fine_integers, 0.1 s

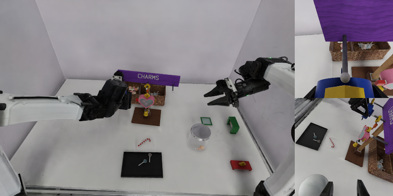R 320 -254 257, 2 87 -50, 92 18 35, 30. L 390 103 209, 89 -10 -44, -11 -99 -1, 68. Camera -163 -11 691, 75 0 -67, 2 -100 2
32018,-25414,25684,-13029,-19371,-11400,2986,38972,10328,20898,26207,-1576,16290,6789

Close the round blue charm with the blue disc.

32008,-25412,25667,-13027,-19374,-11394,2948,39791,10235,21096,26276,-1461,16304,5502
